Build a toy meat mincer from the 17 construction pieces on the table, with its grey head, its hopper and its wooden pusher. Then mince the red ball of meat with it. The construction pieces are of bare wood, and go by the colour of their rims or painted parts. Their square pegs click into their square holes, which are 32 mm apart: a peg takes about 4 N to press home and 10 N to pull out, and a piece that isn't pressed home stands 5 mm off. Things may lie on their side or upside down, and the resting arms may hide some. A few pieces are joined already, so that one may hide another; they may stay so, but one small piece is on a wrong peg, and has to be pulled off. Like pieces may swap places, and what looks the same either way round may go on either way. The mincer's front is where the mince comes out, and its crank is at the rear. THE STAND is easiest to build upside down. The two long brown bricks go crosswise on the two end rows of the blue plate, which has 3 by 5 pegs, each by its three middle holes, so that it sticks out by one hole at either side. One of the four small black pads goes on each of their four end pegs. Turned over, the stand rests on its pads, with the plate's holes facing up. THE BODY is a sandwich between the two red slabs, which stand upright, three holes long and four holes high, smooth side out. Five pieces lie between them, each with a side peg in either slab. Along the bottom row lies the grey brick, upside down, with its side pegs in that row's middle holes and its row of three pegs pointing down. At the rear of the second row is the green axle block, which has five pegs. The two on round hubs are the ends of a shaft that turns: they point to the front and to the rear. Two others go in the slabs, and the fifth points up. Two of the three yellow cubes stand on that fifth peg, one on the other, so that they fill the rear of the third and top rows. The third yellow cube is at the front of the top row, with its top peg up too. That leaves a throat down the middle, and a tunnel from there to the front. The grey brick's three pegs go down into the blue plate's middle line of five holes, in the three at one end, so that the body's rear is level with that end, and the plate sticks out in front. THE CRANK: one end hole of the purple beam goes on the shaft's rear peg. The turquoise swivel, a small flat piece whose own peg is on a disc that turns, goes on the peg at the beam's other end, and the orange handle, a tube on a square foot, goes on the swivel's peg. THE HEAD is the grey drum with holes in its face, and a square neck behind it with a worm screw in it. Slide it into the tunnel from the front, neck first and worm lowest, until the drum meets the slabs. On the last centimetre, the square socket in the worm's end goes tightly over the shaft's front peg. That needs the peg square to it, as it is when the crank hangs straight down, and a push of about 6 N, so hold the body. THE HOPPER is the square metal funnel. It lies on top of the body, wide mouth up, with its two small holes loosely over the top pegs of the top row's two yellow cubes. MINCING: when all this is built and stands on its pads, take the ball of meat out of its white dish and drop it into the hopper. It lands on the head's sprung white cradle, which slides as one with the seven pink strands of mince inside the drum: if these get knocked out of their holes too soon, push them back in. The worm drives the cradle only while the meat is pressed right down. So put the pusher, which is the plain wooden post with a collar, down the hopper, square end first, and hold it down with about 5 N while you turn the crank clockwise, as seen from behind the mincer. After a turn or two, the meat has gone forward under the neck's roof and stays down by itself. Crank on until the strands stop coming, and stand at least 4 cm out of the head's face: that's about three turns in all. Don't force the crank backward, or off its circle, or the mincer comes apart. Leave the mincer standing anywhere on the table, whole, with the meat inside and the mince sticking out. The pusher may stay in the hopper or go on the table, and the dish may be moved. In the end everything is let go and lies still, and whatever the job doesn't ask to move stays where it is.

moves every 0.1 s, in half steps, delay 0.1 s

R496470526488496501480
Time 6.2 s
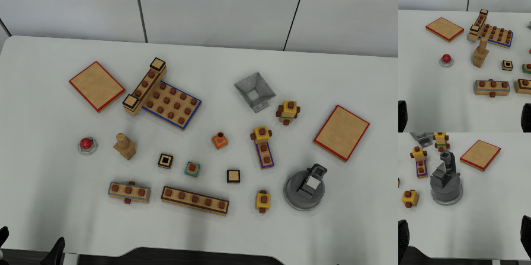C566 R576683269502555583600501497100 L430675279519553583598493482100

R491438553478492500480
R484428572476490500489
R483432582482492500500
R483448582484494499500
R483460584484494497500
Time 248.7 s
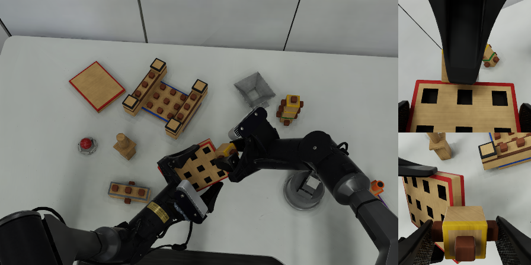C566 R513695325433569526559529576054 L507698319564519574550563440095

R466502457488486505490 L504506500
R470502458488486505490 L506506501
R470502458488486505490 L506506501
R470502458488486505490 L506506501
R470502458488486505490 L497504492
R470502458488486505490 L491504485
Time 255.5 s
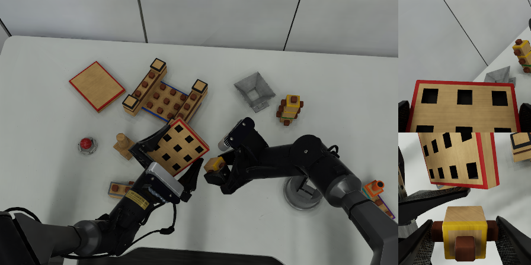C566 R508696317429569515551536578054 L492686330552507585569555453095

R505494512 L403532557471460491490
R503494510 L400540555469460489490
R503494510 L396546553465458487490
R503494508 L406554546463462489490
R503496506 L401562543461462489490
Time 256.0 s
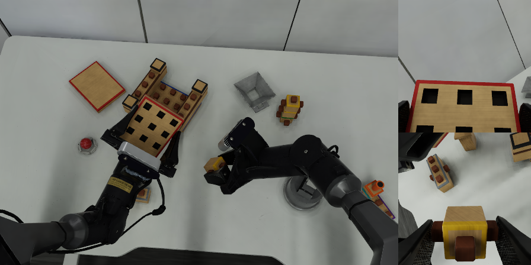C566 R508696317429569515551536578054 L479679338536501593583546468095

R502496504 L397570539457462488490
R500496504 L409578534455466488490
R500496502 L408586530453466486490
R500496502 L404596529448466482490
L418600521448472484490
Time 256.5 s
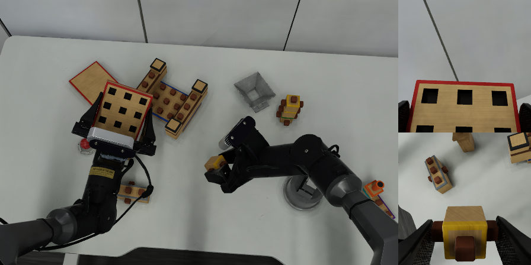C566 R508696318429569516552536578054 L464674345515498599593535486095

L415606518446472481490
L411616516442470479490
L423618513442476481490
L420624507442474477490
L418628503441474473490
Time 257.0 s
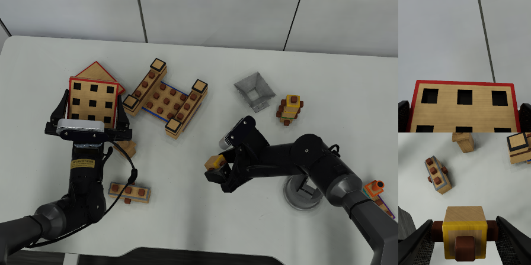C566 R508696318429569516552536578054 L447674349496500600597525504095

L432628500443478473490
L429634494441476471490
L425638491441474469490
L435634488443478469490
L434638482443476467490
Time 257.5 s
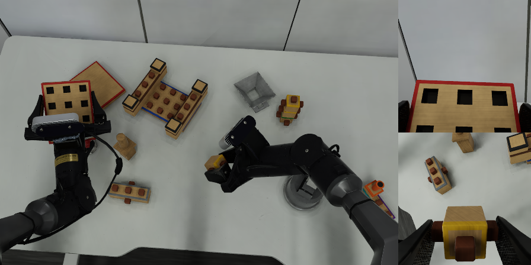C566 R508696318429569516552536578054 L433678350478508597597516520095

L434644476443474463490
L452636476447482467490
L468630477449488468490
L465638471449486466490
L448652462444480463490
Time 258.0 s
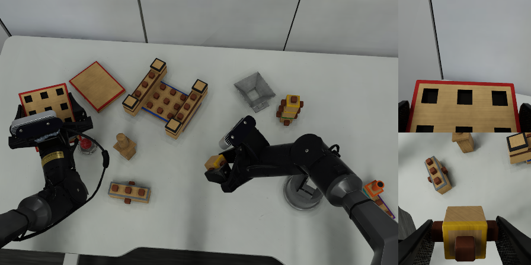C566 R508696318429569516552536578054 L421682349465516592594508534095

L461646465447484465490
L473642466449488466490
L470650458448484462490
L481644462449488464490
L468654453446482461490
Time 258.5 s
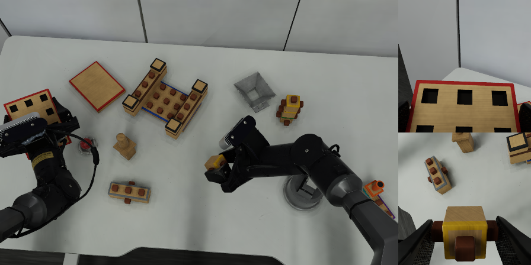C566 R508696318429569516552536578054 L411687347455523586589504546095

L482642457450488462490
L486638457452490462490
L479646448452484458490
L488642453452488460490
L479652442450482456490
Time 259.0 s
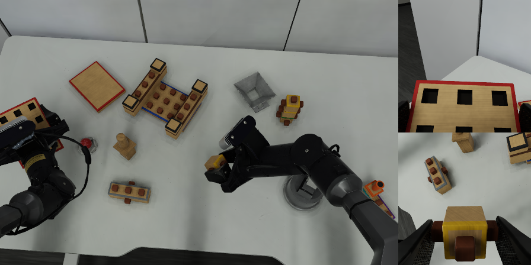C566 R508696318429569516552536578054 L404693344447530579583501555095

L491640449454488458490
L496636450456488458490
L489644439456482454490
L495638444456486456490
L488646433456480452490
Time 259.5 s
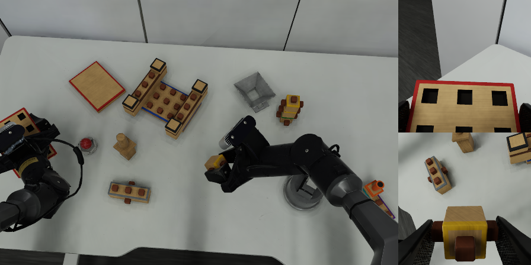C566 R508696318429569516552536578054 L397699340441537572577500564095

L501634442458486456490
L505632441460486455490
L500640432460480451490
L506634435462484453490
L504638427461480449490
